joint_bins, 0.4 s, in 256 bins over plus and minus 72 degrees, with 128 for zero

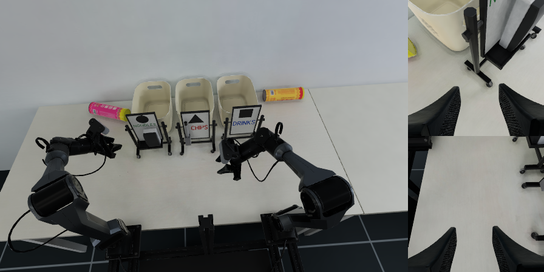R joints 17 79 -46 48 59 -99, 208 -92 172, 0 65 -76, 100 0 -1, 43. L joints 28 92 -57 -50 57 105, 350 329 171, 47 -46 -76, -70 -72 0, 43. Camera -152 -21 941, 55 -2 -84, -8 -100 -3

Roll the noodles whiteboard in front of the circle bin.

128 128 128 128 128 128 106 128 128 128 128 128 128 107
